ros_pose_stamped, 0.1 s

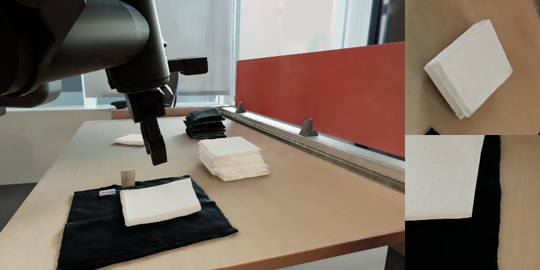R 217 -142 149, 19 12 -98, 10 -99 -10, 47. L 306 321 223, 47 -55 -69, -69 -72 10, 47. Camera 163 -649 296, 27 94 -22, 96 -28 0
right_pose: {position: {x: 0.2167, y: -0.1424, z: 0.1493}, orientation: {x: -0.993, y: -0.045, z: -0.096, w: 0.055}}
right_gripper: {position: 0.0472}
left_pose: {position: {x: 0.3056, y: 0.3205, z: 0.2232}, orientation: {x: 0.861, y: -0.323, z: 0.345, w: 0.187}}
left_gripper: {position: 0.0471}

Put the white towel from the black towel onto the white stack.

right_pose: {position: {x: 0.2224, y: -0.1424, z: 0.1263}, orientation: {x: -0.993, y: -0.045, z: -0.095, w: 0.056}}
right_gripper: {position: 0.0458}
left_pose: {position: {x: 0.3056, y: 0.3205, z: 0.2232}, orientation: {x: 0.861, y: -0.323, z: 0.346, w: 0.188}}
